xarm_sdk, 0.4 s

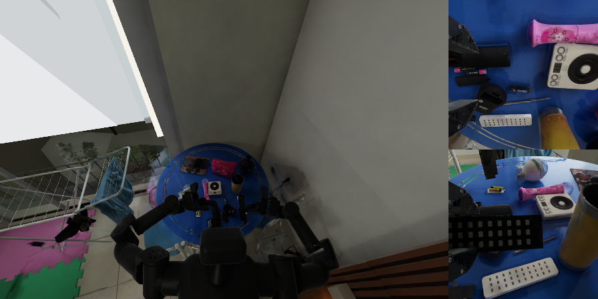R 398 -136 125, 22 65 -73, 0 -75 -66, 45. L 411 64 111, 20 -52 -83, 16 -82 55, 65. Camera -54 -2 1260, 65 0 -76, 2 -100 2
right.set_servo_cartesian([397.7, -135.7, 125.1, -137.7, -9.7, -8.4])
right.set_gripper_position(353)
left.set_servo_cartesian([411.2, 64.0, 110.5, 146.4, -4.9, 14.0])
left.set_gripper_position(513)

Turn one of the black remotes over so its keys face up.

right.set_servo_cartesian([481.5, -198.8, 90.9, -166.4, -14.1, -3.1])
right.set_gripper_position(0)
left.set_servo_cartesian([423.6, 51.9, 74.6, 175.5, -7.9, 12.5])
left.set_gripper_position(518)
